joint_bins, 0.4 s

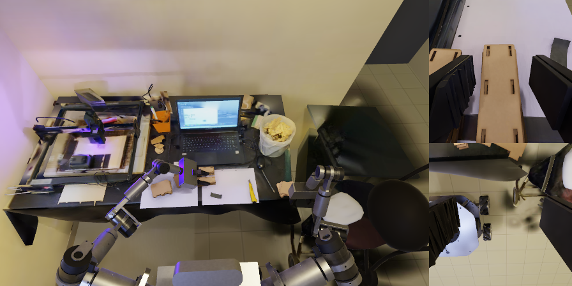R joints 124 -75 -54 -106 10 148 -8, 337 -453 103, -2 -2 -100, -2 -100 2, 72. L joints 31 94 -66 -52 -68 62 51, 502 -2 50, 3 -76 -65, -100 -3 -1, 49. Camera -90 -8 1263, 56 -3 -83, -5 -100 1

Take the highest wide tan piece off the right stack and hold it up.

128 128 128 128 128 128 128 255 124 119 127 106 128 143 107 214
